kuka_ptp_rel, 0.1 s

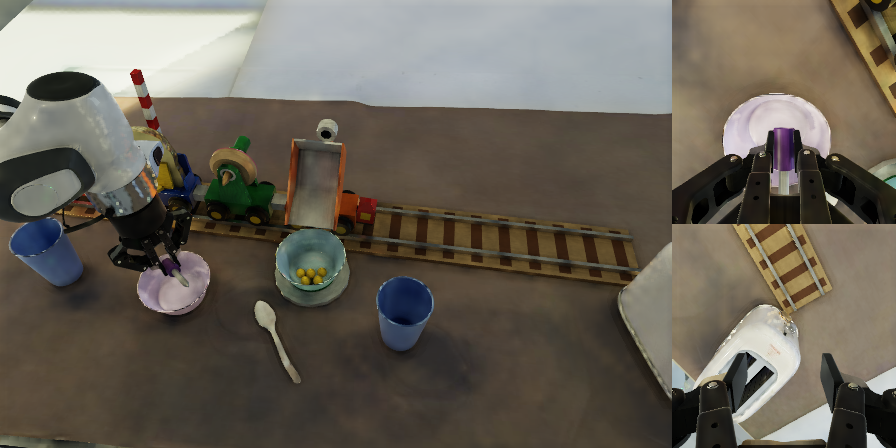R joints 32 -14 -30 -109 -7 96 -51, 493 -418 337, 0 -1 -100, 82 -57 1, 56. L joints -88 -43 74 -145 46 121 -90, 419 334 71, 0 -4 -100, 73 -68 3, 20. Camera 9 2 705, 63 8 -77, 9 -100 -3

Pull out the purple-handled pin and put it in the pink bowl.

R: GRIP(55.8)
L: PTP_REL {A1 -0.15, A2 0.50, A3 0.27, A4 -0.18, A5 0.03, A6 0.59, A7 -0.04}
L: GRIP(0.0)
